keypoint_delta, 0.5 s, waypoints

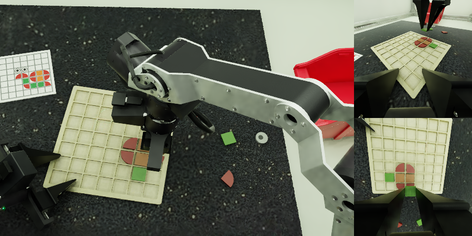R 25 638 276, -4 100 5, 11 -4 99, 24. L -141 676 222, 64 58 51, 59 5 -80, 54. Camera 691, 9 89 44, 100 -10 0

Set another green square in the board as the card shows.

R434513486499500516497499494 L494512489487518494490523485
